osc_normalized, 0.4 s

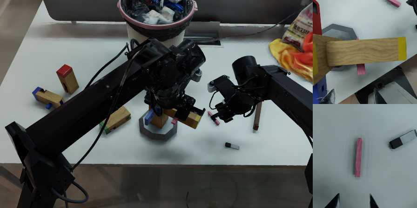R 431 -195 76, 21 14 -97, 54 -84 -1, 29. L 358 -18 196, 28 -16 -95, -45 -89 1, 38. Camera -2 12 716, 58 2 -81, 6 -100 2

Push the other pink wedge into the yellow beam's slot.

[0.000, 0.000, 0.000, 0.000, 0.000, 0.000, 0.36, -0.002, -0.039, -0.045, 0.032, 0.039, 0.011, 0.17]
